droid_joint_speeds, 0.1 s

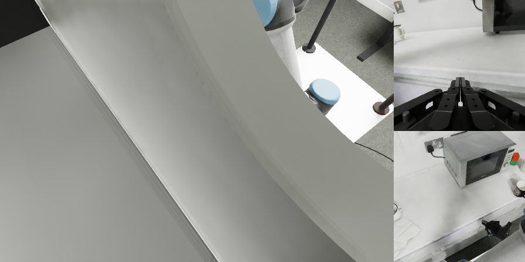R joints -270 -53 134 -114 -25 -142, 356 -287 -3, 91 35 -24, 33 -94 -13, 1. Camera 741 184 1037, -28 -37 -89, -80 60 0

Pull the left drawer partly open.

[0.03, 0.32, -0.45, 0.59, -0.07, -0.55, 1.00]
